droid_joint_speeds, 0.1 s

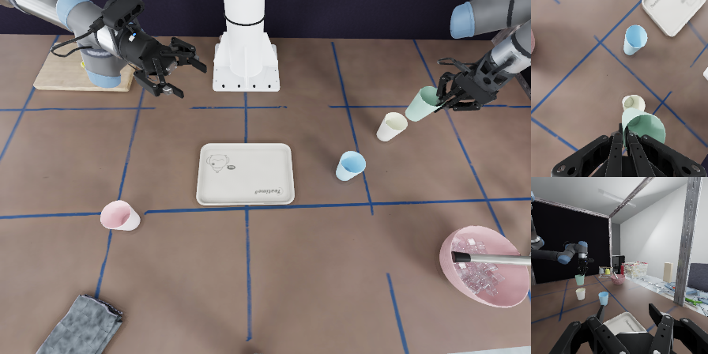R joints 21 -80 106 3 76 17, 390 -112 307, 51 84 -17, 85 -52 -1, 87. L joints -63 -80 -118 -96 -137 13, 378 559 194, -11 -9 -99, -75 -64 14, 7. Camera 807 3 704, -40 7 -91, 6 100 5

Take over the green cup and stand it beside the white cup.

[0.00, 0.00, 0.00, 0.00, 0.00, 0.00, 0.00, -0.08, 0.10, 0.09, -0.11, -0.02, 0.12, 0.99]
